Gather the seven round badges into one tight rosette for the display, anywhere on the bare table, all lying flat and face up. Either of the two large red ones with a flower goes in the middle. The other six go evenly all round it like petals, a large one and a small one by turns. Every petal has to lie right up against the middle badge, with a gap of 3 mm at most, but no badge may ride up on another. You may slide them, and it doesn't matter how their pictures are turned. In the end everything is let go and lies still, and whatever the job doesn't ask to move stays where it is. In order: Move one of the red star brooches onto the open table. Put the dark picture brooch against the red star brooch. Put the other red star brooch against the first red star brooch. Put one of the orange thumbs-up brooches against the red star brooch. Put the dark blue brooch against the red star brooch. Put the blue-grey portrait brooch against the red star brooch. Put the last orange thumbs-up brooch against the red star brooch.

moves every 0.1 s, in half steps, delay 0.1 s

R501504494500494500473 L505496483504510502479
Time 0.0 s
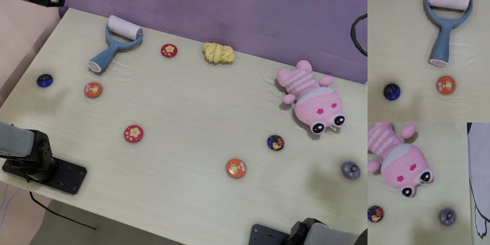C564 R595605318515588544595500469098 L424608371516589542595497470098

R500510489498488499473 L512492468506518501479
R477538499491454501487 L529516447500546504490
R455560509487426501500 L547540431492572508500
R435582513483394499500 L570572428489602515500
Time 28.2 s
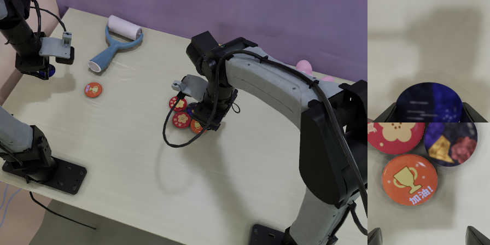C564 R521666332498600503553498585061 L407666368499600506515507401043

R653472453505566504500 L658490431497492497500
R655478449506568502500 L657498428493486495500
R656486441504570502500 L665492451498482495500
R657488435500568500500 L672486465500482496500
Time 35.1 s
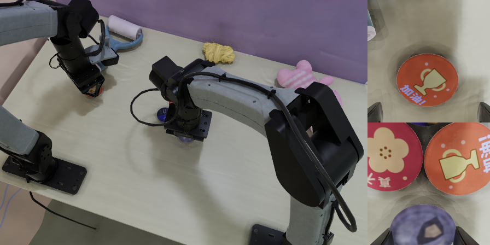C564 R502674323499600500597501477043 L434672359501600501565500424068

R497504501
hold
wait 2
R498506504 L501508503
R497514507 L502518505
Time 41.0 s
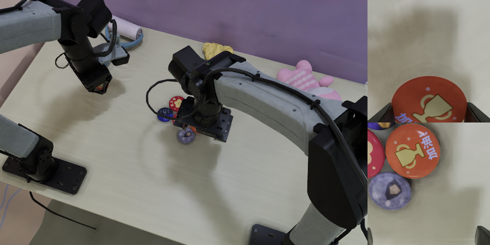C564 R514663321497600503594504466075 L445665355504600505561502420049

R639472460502542501500 L638486427496480498500
R610480467500534500500 L645496427497476497500
R584484471500526500500 L649496427501474494500
R554488482500516500500 L643494437502476490500
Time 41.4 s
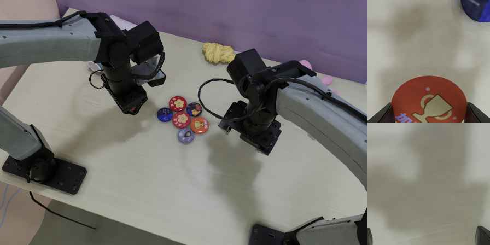C564 R536660315498600503583504444075 L467665339502600501560499420049

R538490484500510500500 L636498448503476488500
R523492488 L605510469502478490500
R516492489 L580518482503482493500
R509502495498500499500 L535528494503486499500
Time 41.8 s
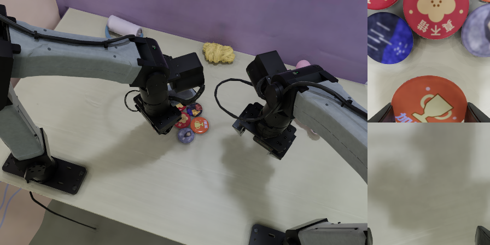C564 R542659314498600503579504439075 L485669329504600500564498424049

R506514501494500498500 L504536495500492504500
R504512500494500498500 L497524501501494503500
R503510497494500498500 L495520502
R503504499 L502510505
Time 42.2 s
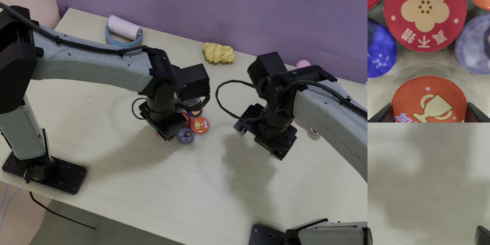C564 R543660313499600501579502438075 L487674327502600499567499426049

L504506506
L504504506
L502502505
L502502505
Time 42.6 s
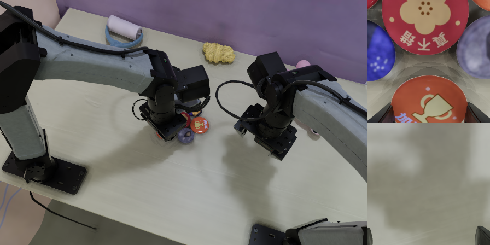C564 R543661313499600501579502438075 L487675327502600499568499426049

L504500506
L502500505
L500500504
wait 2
L502506505
L503514508
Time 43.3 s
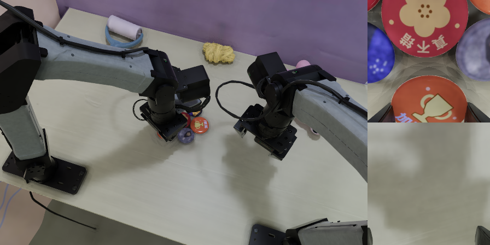C564 R543661313499600501579501438075 L487675328502600500568498427049

L501516507499498502500
L498514504
L498508504
L500504504
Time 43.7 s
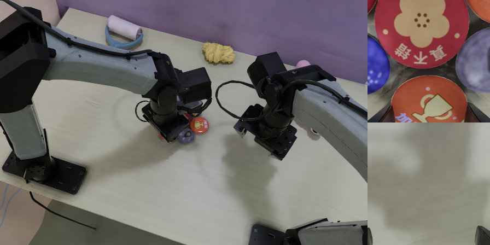C564 R543661313499600501579501438075 L488677328502600499568498427049

L500502504
L500502504
L498500504
L498500504
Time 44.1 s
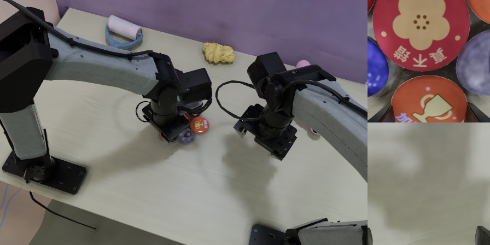C564 R543661313499600501579501438075 L488678328502600499568499427049

L498500504
hold
L498500504
L498500506
L496500505501498503500
hold
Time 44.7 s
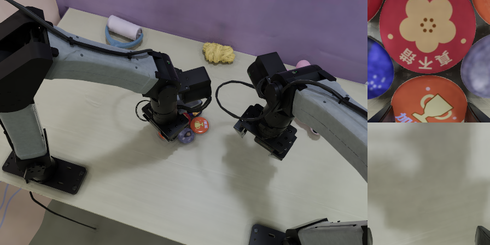C564 R543661313499600501579501438075 L488678329502600499569498428049

hold
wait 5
L502498501
L502498501
hold
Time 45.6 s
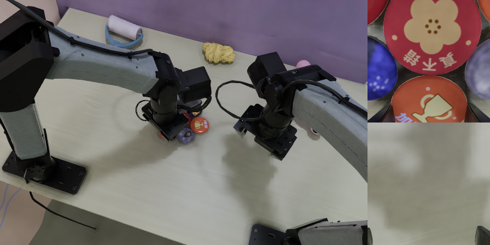C564 R543661313499600501579501438075 L488678329501600500569499428049

hold
L504498502
L504498500
L504498500
L504496500
L504496500
L504496502
L504496502
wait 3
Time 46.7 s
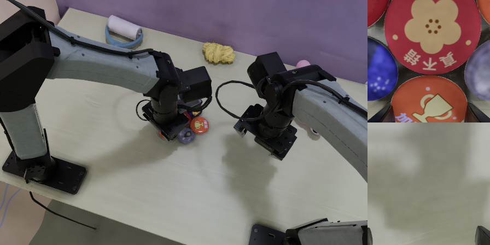C564 R543661313499600501579501438075 L488678329501600500569499428049

L500500500499500497514
L500500500499500497506
L502478494501504492500
L505456489504504486500
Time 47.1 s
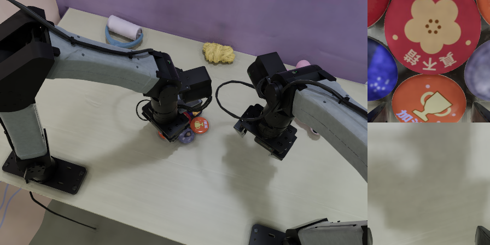C564 R543661313499600501579501438075 L488678329501600500569499428057

L518430488506506481500
L529416489509506480500
L514424482516506474520
L495434481523504471520
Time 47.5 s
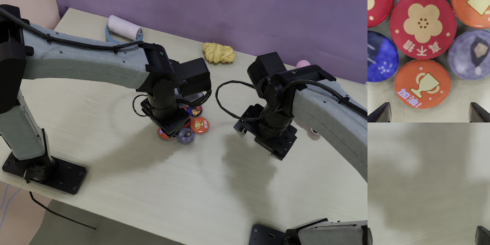C564 R543661313499600501579501438075 L490669329509600503568496427060

L476422481534500462509
L473414482542496457500
L477420488542494459500
L478434495537492466500
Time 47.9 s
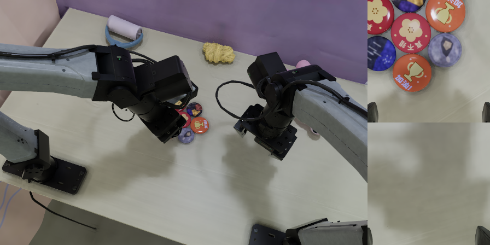C564 R543661313499600501579501438075 L490653325533592520565493424075

L480464502527492479500
L481482503521494487500
L486494503514496493500
L487498501511496496500
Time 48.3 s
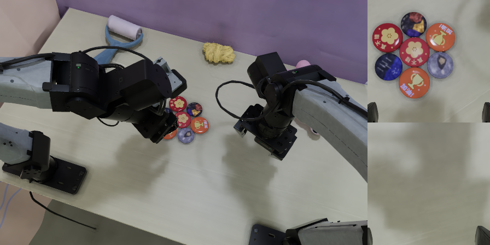C564 R543661313499600501579501438075 L488645325545583532566494425075

L488516508507494503500
L487534516505492509500
L487534514502494510500
L490532509501496509500
